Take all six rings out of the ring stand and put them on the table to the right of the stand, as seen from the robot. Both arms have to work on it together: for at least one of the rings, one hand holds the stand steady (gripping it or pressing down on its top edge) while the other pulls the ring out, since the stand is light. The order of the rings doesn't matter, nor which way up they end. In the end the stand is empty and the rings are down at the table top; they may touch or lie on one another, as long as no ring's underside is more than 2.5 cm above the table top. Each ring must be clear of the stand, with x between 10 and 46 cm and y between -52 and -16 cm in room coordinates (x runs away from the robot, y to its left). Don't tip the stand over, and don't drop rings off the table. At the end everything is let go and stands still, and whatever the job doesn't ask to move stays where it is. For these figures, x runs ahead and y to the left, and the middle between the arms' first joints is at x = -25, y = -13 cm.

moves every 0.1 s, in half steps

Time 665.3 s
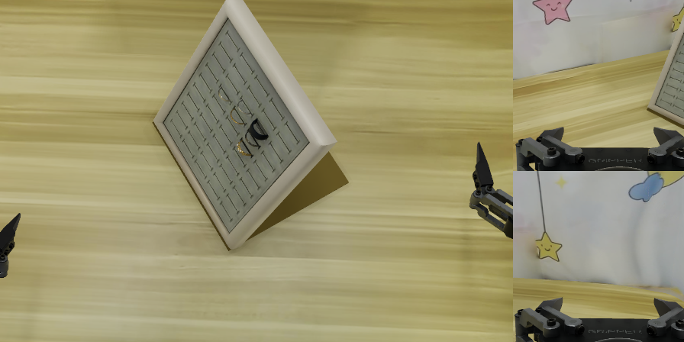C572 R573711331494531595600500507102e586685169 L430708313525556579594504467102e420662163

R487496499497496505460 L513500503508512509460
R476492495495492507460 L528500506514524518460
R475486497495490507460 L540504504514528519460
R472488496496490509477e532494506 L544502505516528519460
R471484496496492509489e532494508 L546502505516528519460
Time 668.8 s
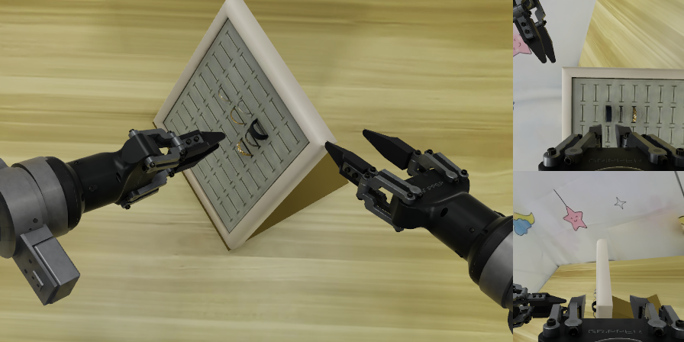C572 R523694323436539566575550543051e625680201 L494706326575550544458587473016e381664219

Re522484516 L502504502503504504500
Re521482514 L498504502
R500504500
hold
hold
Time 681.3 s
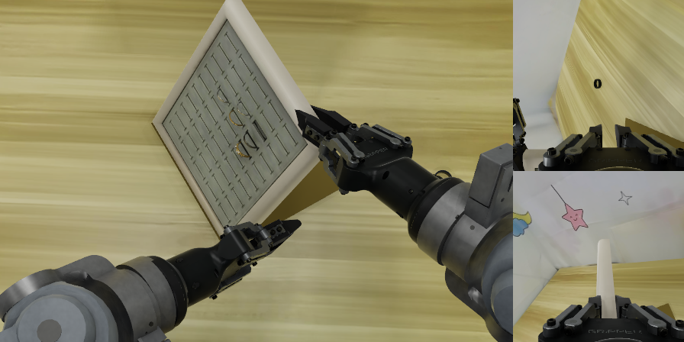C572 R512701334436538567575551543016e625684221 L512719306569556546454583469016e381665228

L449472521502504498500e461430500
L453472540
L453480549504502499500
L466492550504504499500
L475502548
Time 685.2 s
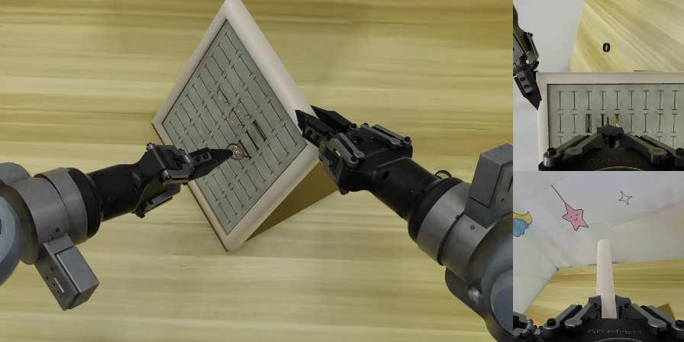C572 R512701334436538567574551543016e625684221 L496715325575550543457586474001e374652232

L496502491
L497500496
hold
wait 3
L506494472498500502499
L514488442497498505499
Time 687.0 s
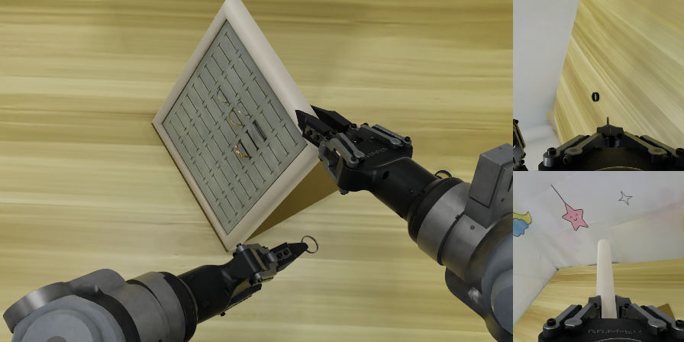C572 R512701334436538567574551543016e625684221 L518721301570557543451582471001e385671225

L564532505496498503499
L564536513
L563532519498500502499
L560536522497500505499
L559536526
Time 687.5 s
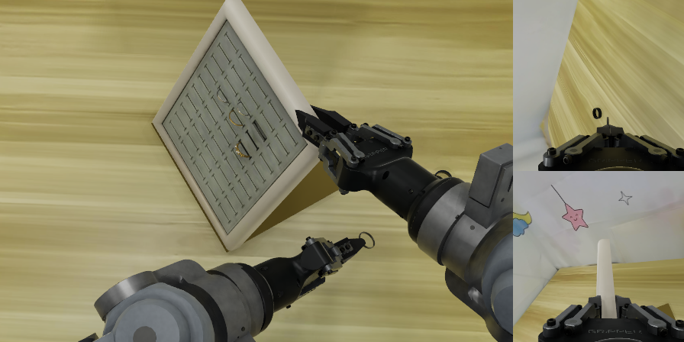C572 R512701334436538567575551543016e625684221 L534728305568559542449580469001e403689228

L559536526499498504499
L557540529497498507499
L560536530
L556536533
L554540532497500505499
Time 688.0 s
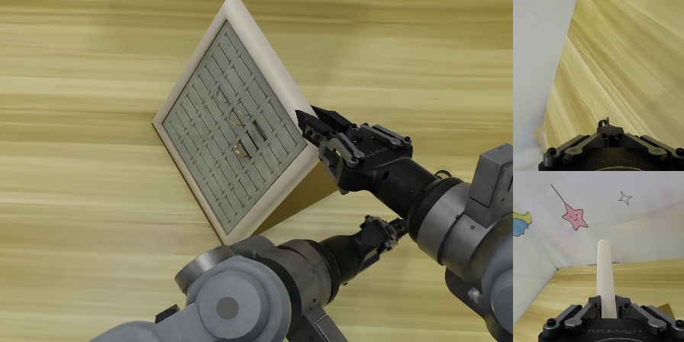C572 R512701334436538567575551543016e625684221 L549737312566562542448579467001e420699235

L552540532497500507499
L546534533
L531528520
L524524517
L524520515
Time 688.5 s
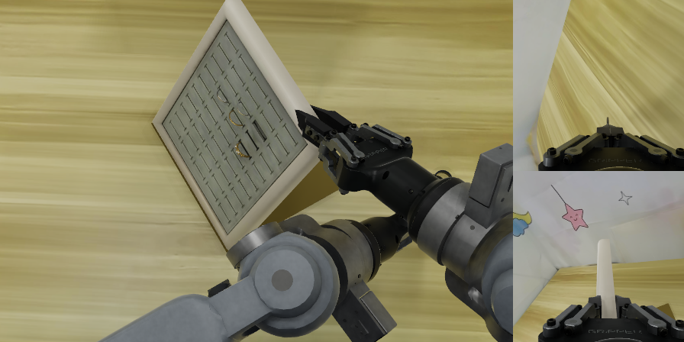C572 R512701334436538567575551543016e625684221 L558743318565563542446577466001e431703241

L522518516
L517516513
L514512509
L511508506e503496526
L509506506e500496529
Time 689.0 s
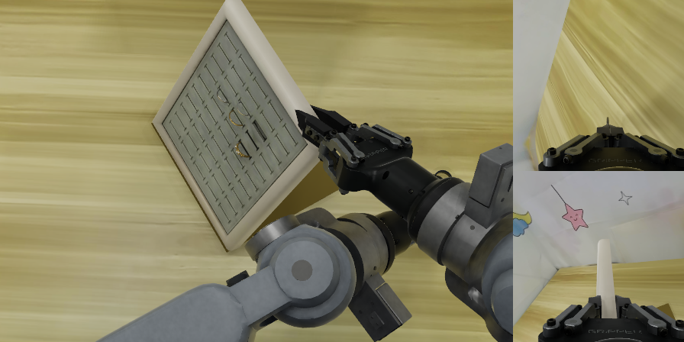C572 R512701334436538567575551543016e625684221 L562746320565563542446577467001e434704244

L506510509
L508512507
L509510506
L509506504
L505504503498500500515e500496518
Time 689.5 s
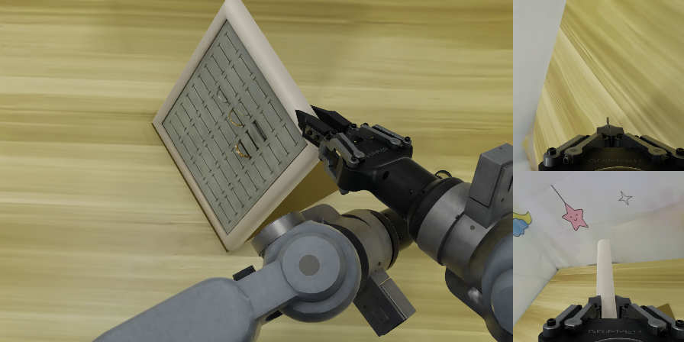C572 R512701334436538567575551543016e625684221 L564748322565564542446577466002e435703246

L502500502498500500515e497496517
L499500504500500502512
hold
hold
hold
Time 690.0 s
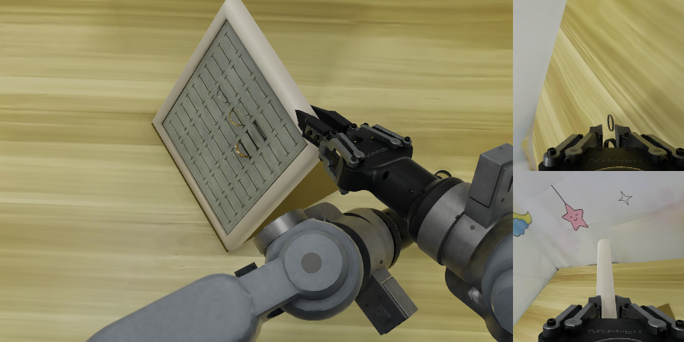C572 R512701334436538567575551543016e625684221 L564748322565564541446577466015e434703248

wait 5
L488496492
L479492486
L462476473502500498500
L452460465503500495500
L447456460
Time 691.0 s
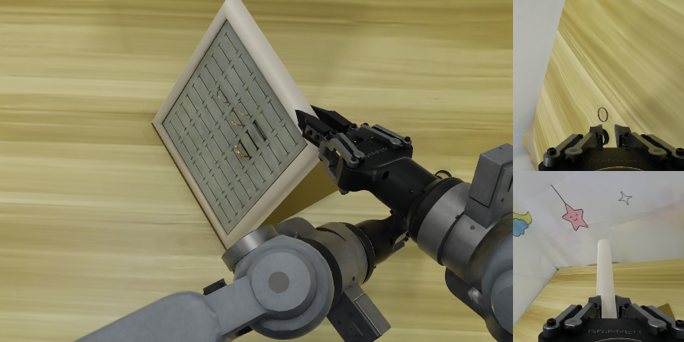C572 R512701334436538567575551543016e625684221 L555744317565563542446577467015e425701244

L449458460503502495500
L447462462
L466474474
L466472476501500496500
L451472470501500496500
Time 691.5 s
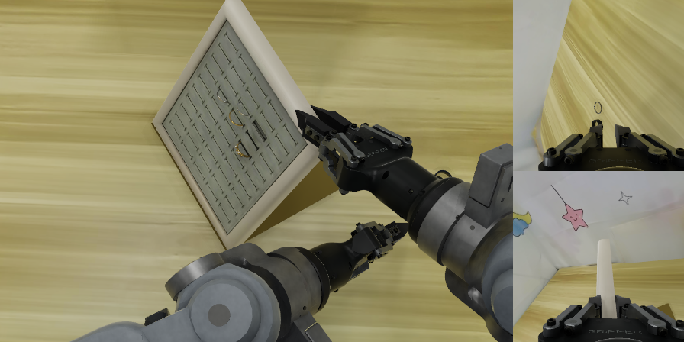C572 R512701334436538567575551543016e625684221 L544737309567561542448579468015e412695237

L440472466501502496500
L464474477
L461476480
L450472476503500495500
L439470472
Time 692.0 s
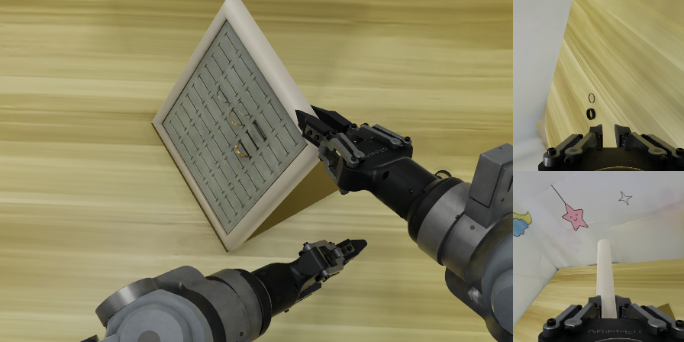C572 R512701334436538567575551543016e625684221 L531731303568559543450581469015e397684231

L461480480
L461474488502502498500
L446470487
L434470485502502498500
L461476488
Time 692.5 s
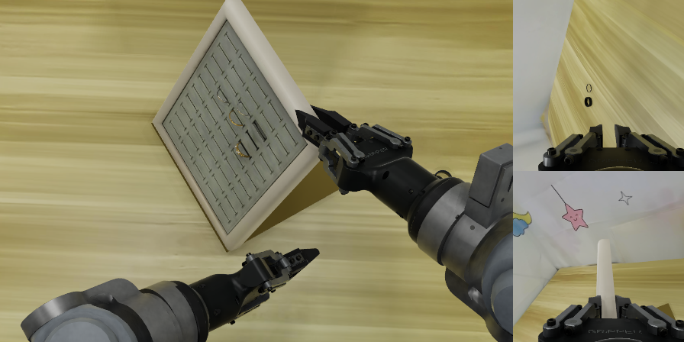C572 R512701334436538567575551543016e625684221 L517725300570557543451582470015e383668228

L460480502502502498500
L449472511
L432474518504500499500
L460482506e473440499
L470490521502502500500
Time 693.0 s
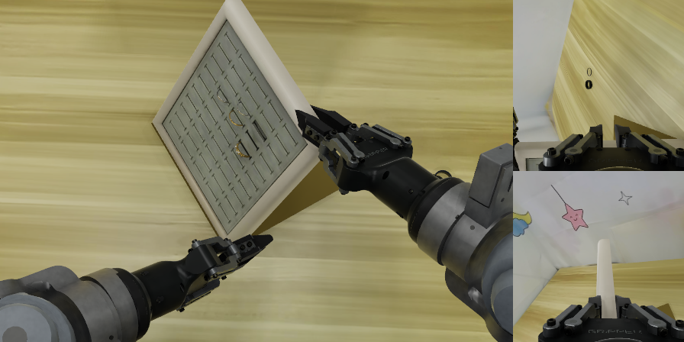C572 R512701334436538567575551543016e625684221 L506720303571555543453583471015e374651230

L468484542501502496500
L452488561
L467494540
L480498541504500499500
L487498546
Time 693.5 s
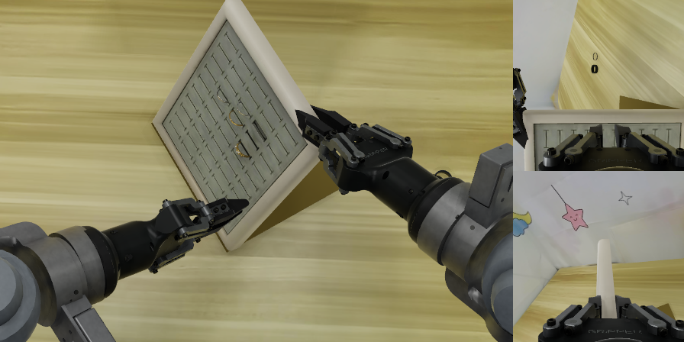C572 R512701334436538567575551543016e625684221 L499718313573553543454585472015e372645232

L483500555502500498500
L486502542
L490502529
L494502522502500500500
L498502521
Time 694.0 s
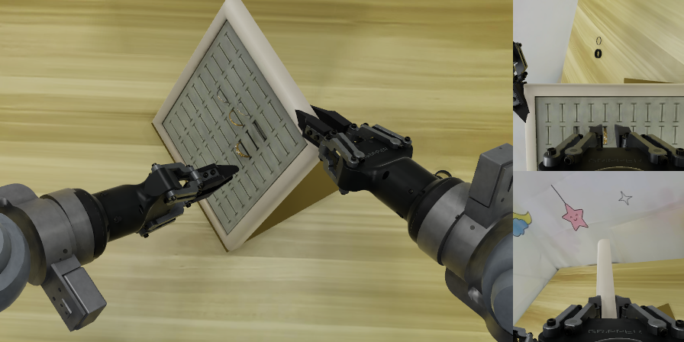C572 R512701334436538567575551543016e625684221 L497719322573552543455585473015e373649234

L496502519
L497502515502502498500
L499502513
L497502515
L499500513
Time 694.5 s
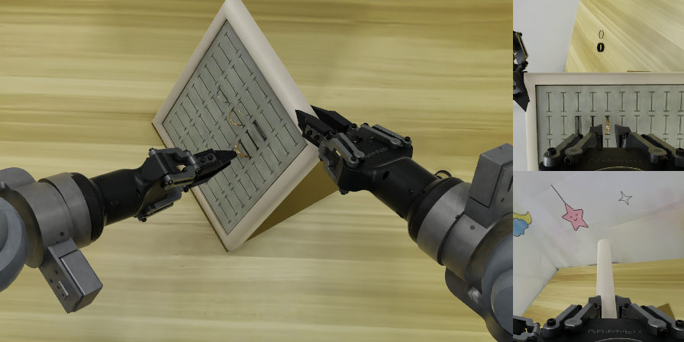C572 R512701334436538567575551543016e625684221 L496719326574551543456586474015e374652234

L498502511
L499502504
hold
hold
hold
L509506502
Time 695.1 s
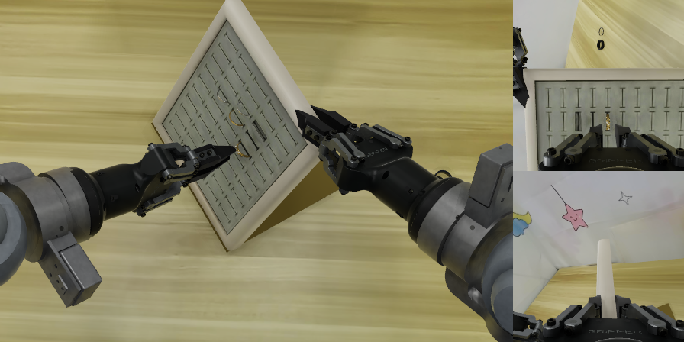C572 R512701334436538567575551543016e625684221 L496719327574551543456586474015e375653234

L516510507
L514510509
L510506508
L505504503502500500485
L502500500502500500485
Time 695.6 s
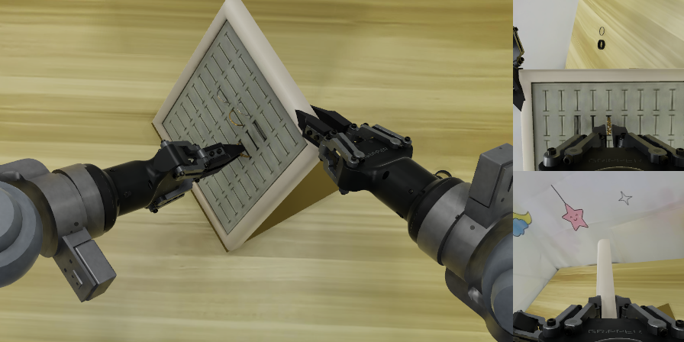C572 R512701334436538567574551543016e625684221 L499721328574551544456586475005e377658235

L500502500500498500492
hold
hold
hold
L493496495
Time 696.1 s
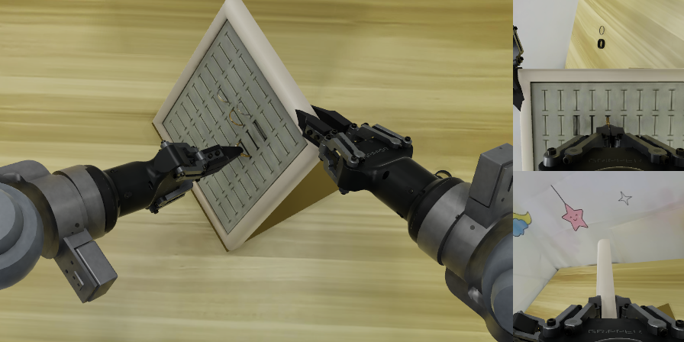C572 R512701334436538567574551543016e625684221 L498721328574551544457586474002e377657235

L488492492
L481488490
L481486488
L485492487
L493496487
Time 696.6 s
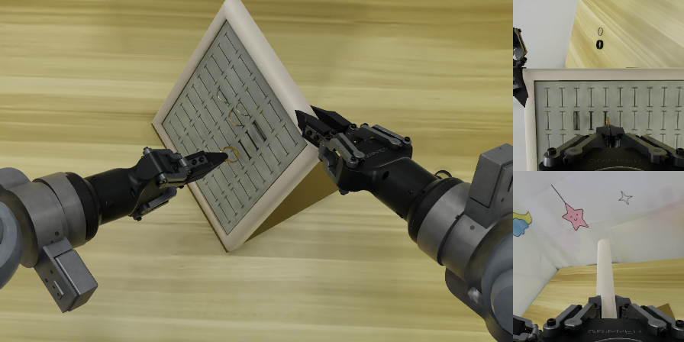C572 R511701334436538566574551543016e625684221 L494719326574551544456586474002e374650234

L496500489
L496500489
L496500489
L496500493
hold
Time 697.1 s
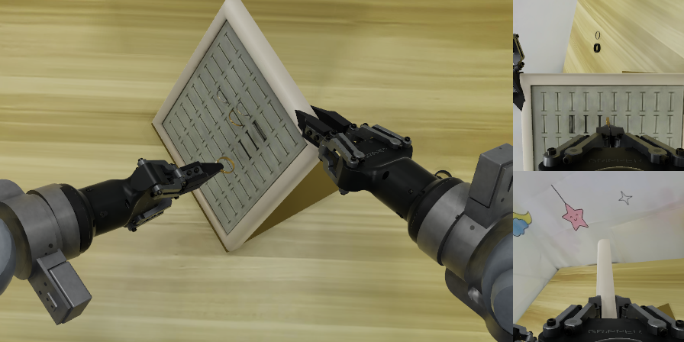C572 R512701334436538566574551543016e625684221 L493720323574551544457586474002e373646233

hold
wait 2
L509488474498498502498
L519480445
L523480444498500500498
L530486449498498502498
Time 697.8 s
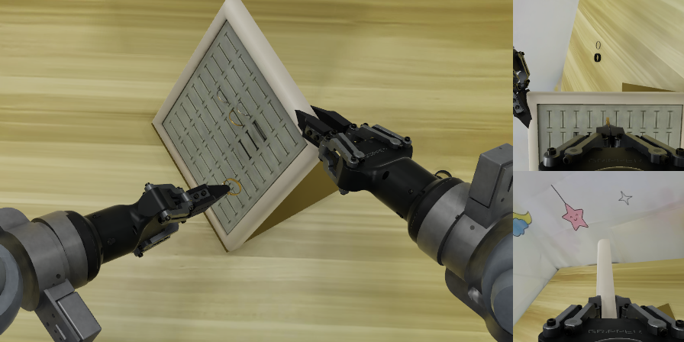C572 R512701334436538566574551543016e625684221 L495717316572553546455585472002e371642233

L537490445
L551486432496498501498
L534492456
L547498470
L557516478498498502498
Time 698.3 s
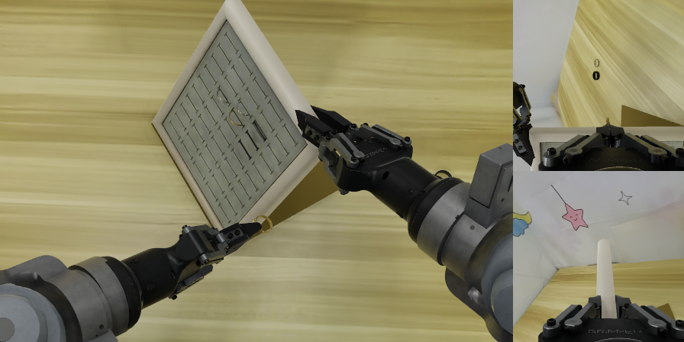C572 R512701334436538566574551543016e625684221 L505717305569555546453583470002e374651230

L570516475496496501498
L546504486
L543512501498498498498e545572489
L554526515498496502498e564596493
L566534515496496503498
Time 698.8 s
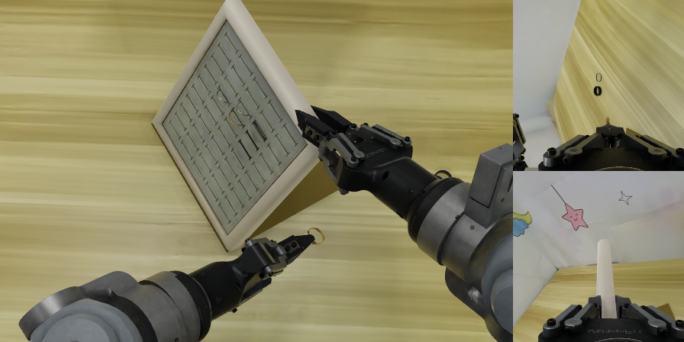C572 R512701334436538566574551543016e625684221 L520721304567557547453582467002e387674226

L541522512
L536524517498498502498
L545534527498496502498
L558538533498496502498
L535530521
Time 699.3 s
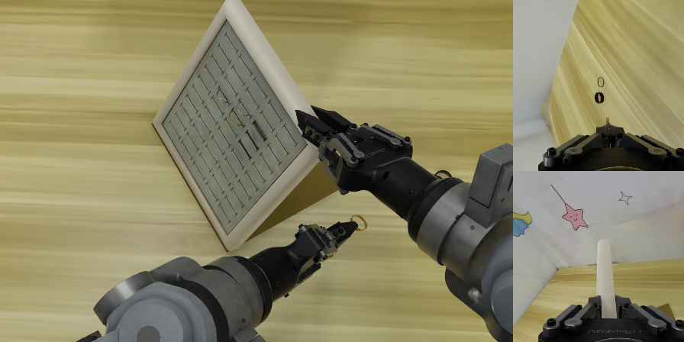C572 R512701334436538566574551543016e625684221 L531728309565559548453581465002e402689230

L534528526498498502498
L542536534496496503498
L549540541496496503498
L530530526
L529532529499498504498
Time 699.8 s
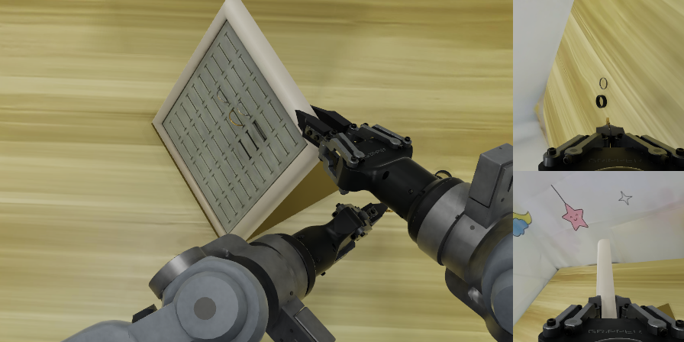C572 R512701334436538567574551543016e625684221 L541735317563561549452580463002e414697236

L538538535499496504498
L543538538
L528534527497498505498
L521528524
L523522522498498502498
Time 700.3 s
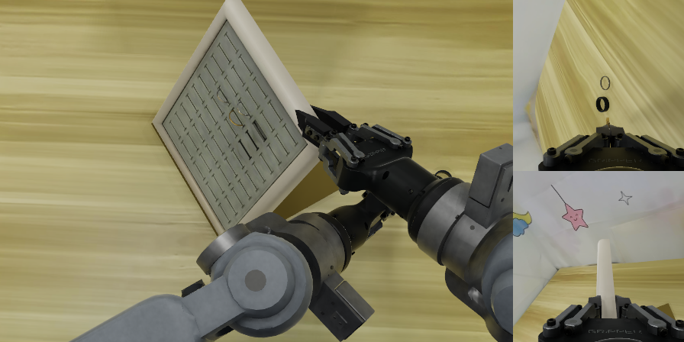C572 R512701334436538567574551543016e625684221 L549742324560563550451578461002e425701241

L518522519e532510508
L515518515498498502498
L511516512
L508510509
L508510509
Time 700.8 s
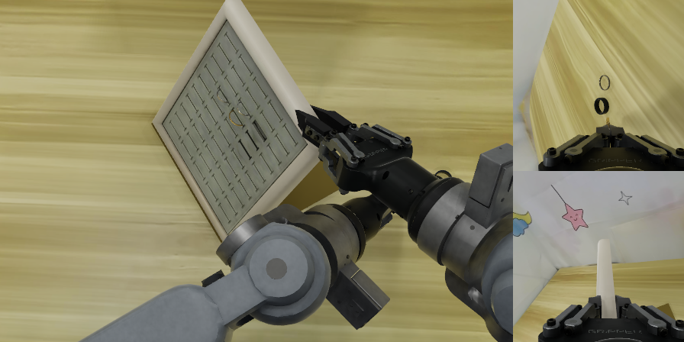C572 R512701334436538567574551543016e625684221 L551746327559564550451577459002e429703242

L510508508
L509508506
L509510506e504498518
L508508507e502498520
L503504505500498502514
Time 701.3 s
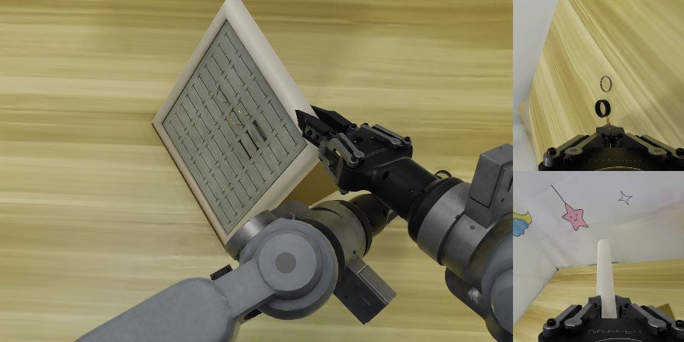C572 R512701334436538567574551543016e625684221 L553748329558564550451577459003e431703244

L500504502500498502514
L504502497500500500511
hold
hold
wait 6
L490494492
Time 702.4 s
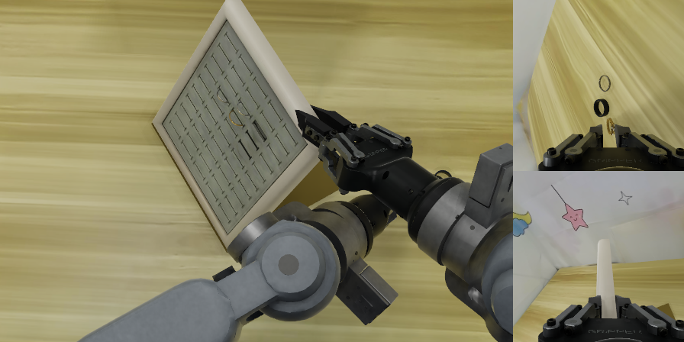C572 R512701334436538567574551543016e625684221 L553748328558564551451577459015e430702244

L480490484
L466474472502502498500
L460456465
L446440456504502497500
L438430448505504495500
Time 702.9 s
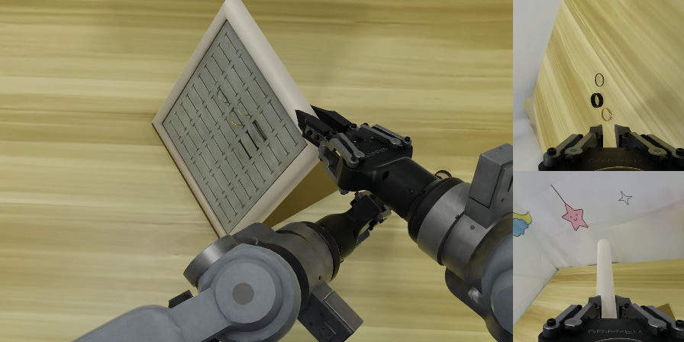C572 R512701334436538567574551543016e625684221 L542740320559563551451578461015e418698238

L427434446505504495500
L430430449505502495500
L425432454505502495500
L422430459505504495500
L417434473505504497500
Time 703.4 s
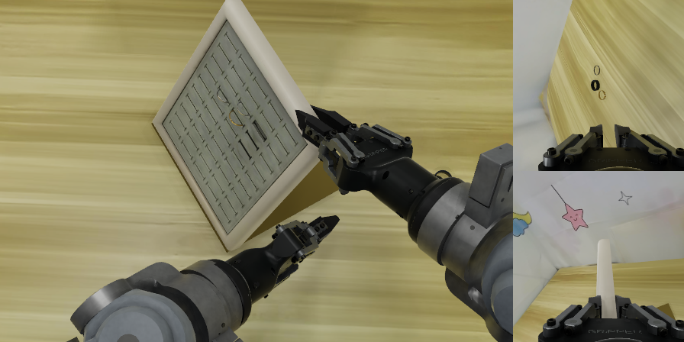C572 R512701334436538567574551543016e625684221 L522725309563559551453581465015e394681229

L416432481505504497500
L427444501505502497500
L440454517
L444464526504502499500
L453472540
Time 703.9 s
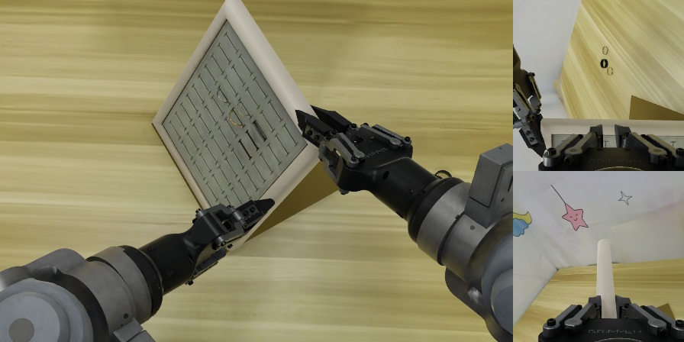C572 R512701334436538567574551543016e625684221 L505713311565555552455583468015e377658229

L461484555504502499500e485468507
L462488563504502499500e491480506
L467496564504502499500
L476498560
L482502551
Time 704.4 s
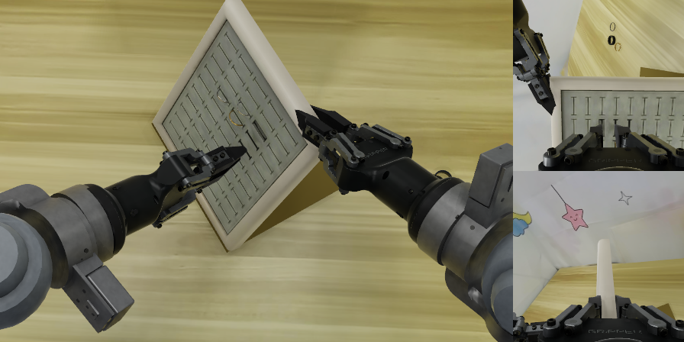C572 R512701334436538567575551543016e625684221 L498711325567553552455585471015e375654231

L486500540502500500500
L492500528
L493500524
L496500521502500500500
L496502519
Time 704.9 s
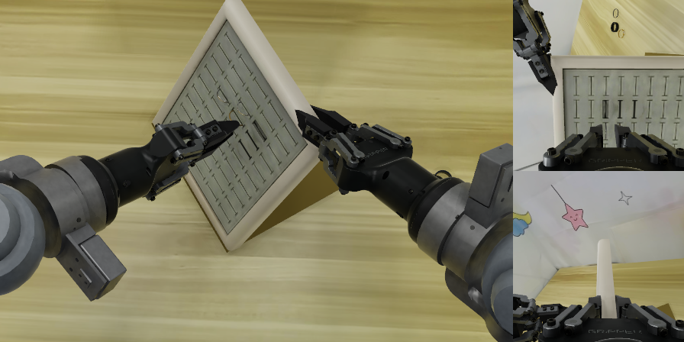C572 R512701334436538567575551543016e625684221 L497711332568552552456585472015e377657233

L497502515502500500500
L497500513
L497500513502502498500
L497500515
L497502513
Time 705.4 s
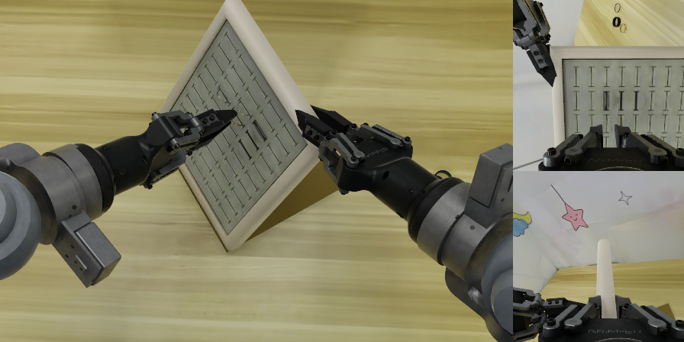C572 R512701334436538567575551543016e625684221 L496711335569550552457586474015e377659234

L499500506
hold
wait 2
L508504507
L515510511
L513510512
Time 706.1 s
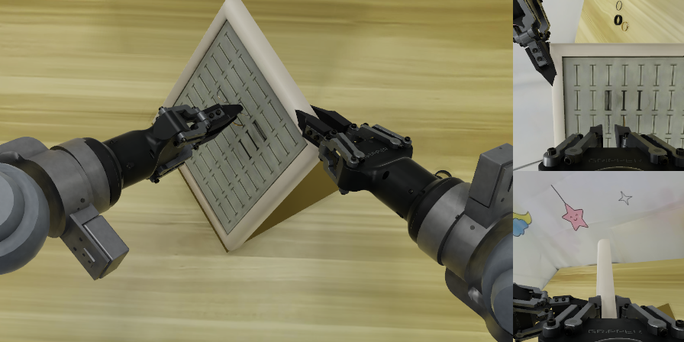C572 R512701334436538567575551543016e625684221 L498712337569550552457586474015e379662235

L508508509
L503504505500500500485
L500502502500500500485
L500500500500500500492
hold
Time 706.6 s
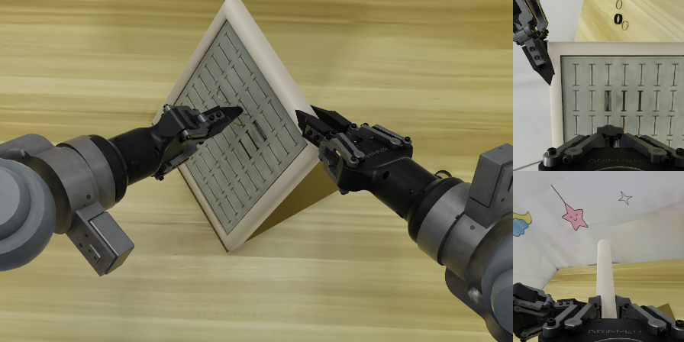C572 R512701334436538567575551543016e625684221 L499713337569550552457586474001e380663235

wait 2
L493496497
L488492492
L481488490
L481486486
L487492486
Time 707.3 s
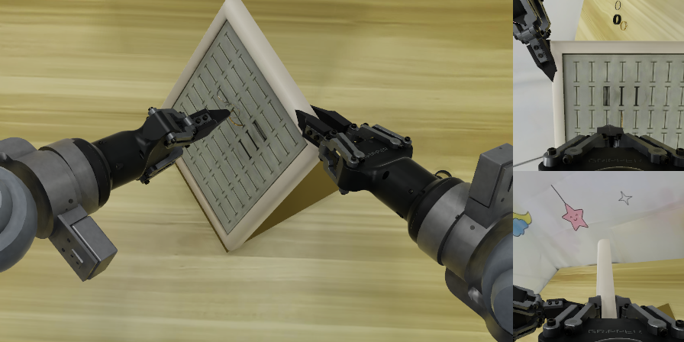C572 R512701334436538567575551543016e625684221 L495711336569550552457586474001e377658234

L493498487
L495500487
L494500489
L495502487
L496500491
